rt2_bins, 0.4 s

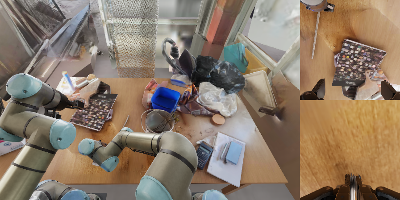R 315 229 26, 32 -17 -93, 27 96 -8, 10. L 374 368 404, 45 2 -89, -2 100 1, 88. Camera -83 0 976, 67 -2 -74, -1 -100 2

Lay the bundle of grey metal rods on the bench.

0 128 128 128 128 128 128 245 128 128 128 128 128 128 0
